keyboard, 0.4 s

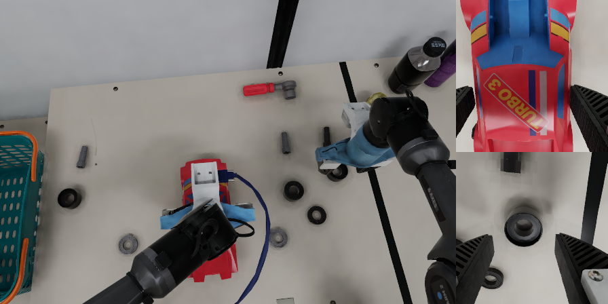R 248 670 200, 0 100 -3, 100 0 4, 62. L -48 657 98, -8 97 23, 99 6 9, 95. Camera 723, -1 94 33, 100 1 0

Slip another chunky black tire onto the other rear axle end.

R> x1 L> a16 r48 w31 i6 e12 l1 x41
